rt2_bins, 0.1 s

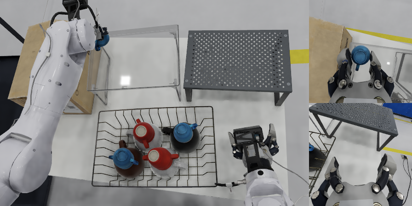R 374 -337 118, 92 7 -37, 14 -98 15, 107. L 676 141 213, 64 12 -76, 19 -98 1, 52. Camera 155 -209 887, 36 19 -91, 6 -98 -18

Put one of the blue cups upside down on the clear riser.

0 128 128 128 128 128 128 0 128 128 126 128 128 128 184
